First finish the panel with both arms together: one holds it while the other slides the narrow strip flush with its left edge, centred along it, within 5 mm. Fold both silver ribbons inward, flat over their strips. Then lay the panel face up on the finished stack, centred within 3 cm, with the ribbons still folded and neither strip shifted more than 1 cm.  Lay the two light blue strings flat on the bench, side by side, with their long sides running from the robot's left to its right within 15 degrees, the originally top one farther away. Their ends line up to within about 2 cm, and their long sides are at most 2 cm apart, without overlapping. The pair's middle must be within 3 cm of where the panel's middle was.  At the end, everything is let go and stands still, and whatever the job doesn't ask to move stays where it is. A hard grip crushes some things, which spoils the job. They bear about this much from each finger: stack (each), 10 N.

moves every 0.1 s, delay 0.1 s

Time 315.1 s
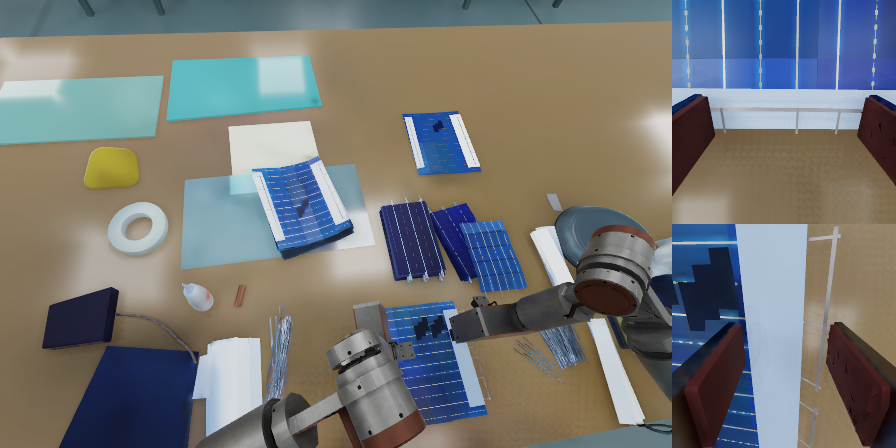C564 R573669272483599498598517513040e648624231 L535670262532595504513500401071e452631213

R496499500
R497500500
R497500500
R497500499
R497500499
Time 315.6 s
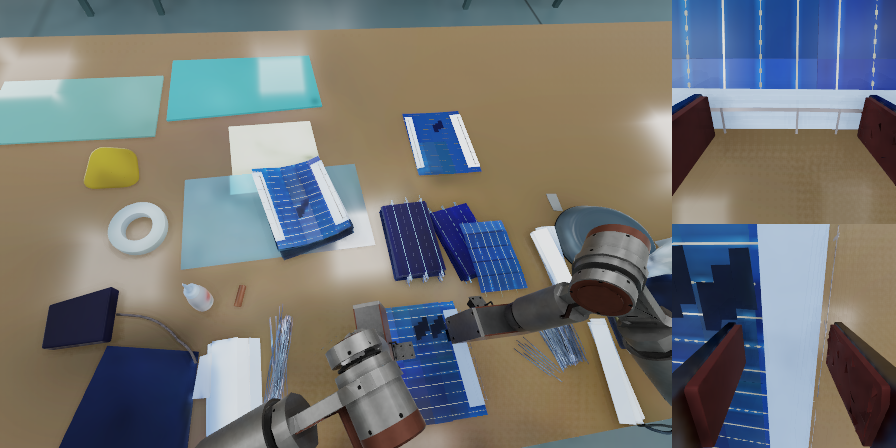C564 R571668272483599497598517513040e647624232 L535670262532595504513500401071e452631213

R497500500
R497500500
R497500500
R498500500
hold
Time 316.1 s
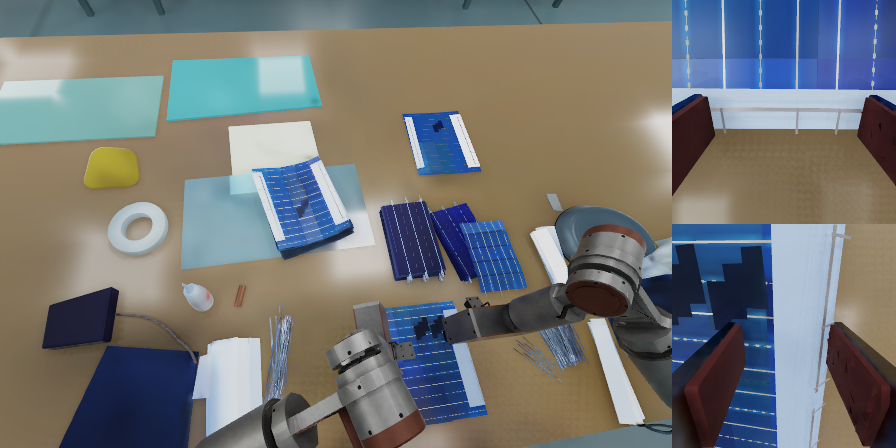C564 R570668271483599497598517513040e646624232 L535670262532595504513500401071e452631213

R498500500
R497500500
R497500500
R498500500
R498500500
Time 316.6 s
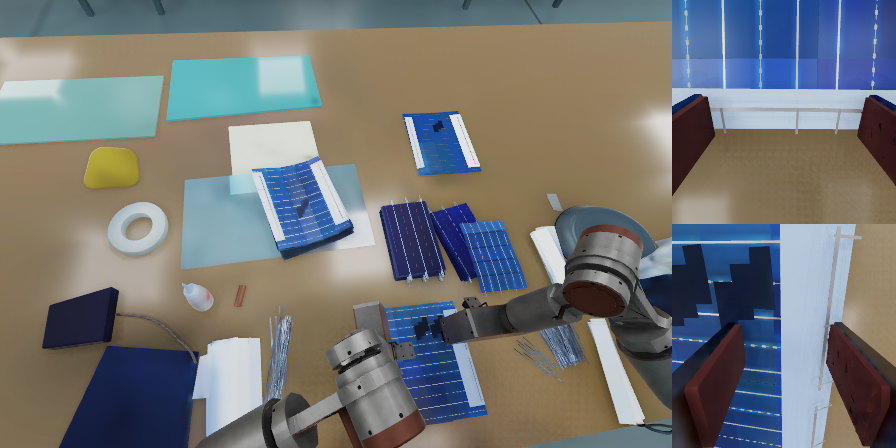C564 R569668271483599497598517513040e645624232 L535670262532595504513500401071e452631213

R497500500
R498500500
hold
hold
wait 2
R499501500
